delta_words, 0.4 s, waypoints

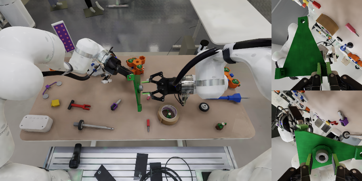R 29 561 396, -97 23 10, 7 62 -78, 48. L -18 583 474, 80 17 -57, 27 75 61, 13. Camera 721, -2 83 56, 100 2 0

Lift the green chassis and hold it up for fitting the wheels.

R left 5 down 1 away 1 tipaway 0 open 1 L left 1 tipaway 0 close 13
